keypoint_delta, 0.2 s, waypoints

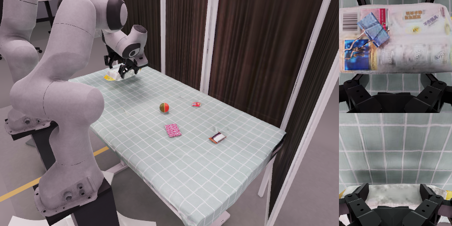R -239 612 1293, -30 90 32, -74 -1 -67, 85. L -313 609 1376, 20 96 -22, -74 0 -67, 85. Camera 679, 0 56 83, 100 0 0

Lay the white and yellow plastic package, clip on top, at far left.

R493536510501499499503501509 L505538504497499497499501495
